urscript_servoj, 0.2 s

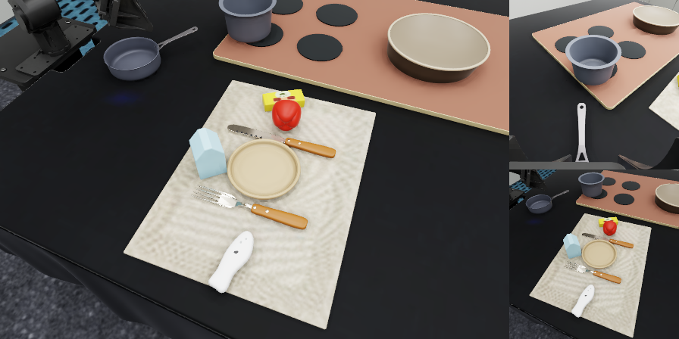R joints -16 61 36 -27 -51 -48, 263 39 102, 59 64 -50, 75 -66 5, 52. Camera 731 -447 468, -25 52 -82, 92 40 -2
servoj([-0.2816, 1.0588, 0.6216, -0.4721, -0.8876, -0.8373])
rq_move(75)

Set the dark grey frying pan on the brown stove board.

servoj([-0.3020, 1.1032, 0.5718, -0.4968, -0.9428, -0.9330])
